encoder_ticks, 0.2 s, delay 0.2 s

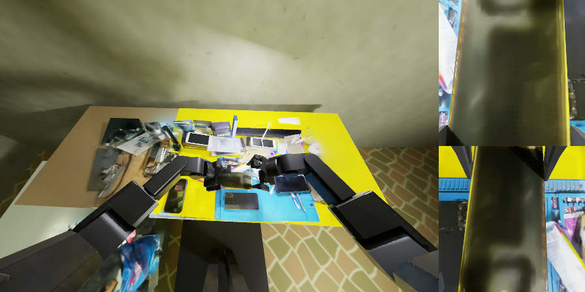R joints -7 30 26 -90 -18 65 34, 392 -114 123, 1 67 -75, 100 -2 -1, 98. L joints 12 -19 -41 83 12 -55 -38, 387 5 78, -4 -62 -79, -100 2 3, 81. Torso joints 0. Base. Camera 218 24 677, 50 0 -87, 0 -100 1
1967,2393,2347,1021,1846,2790,2436,98,2188,1837,1584,2990,2188,1422,1611,81,0,0,0,2048

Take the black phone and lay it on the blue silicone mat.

1967,2393,2347,1021,1846,2790,2436,100,2186,1838,1583,2993,2187,1426,1607,40,0,0,0,2048
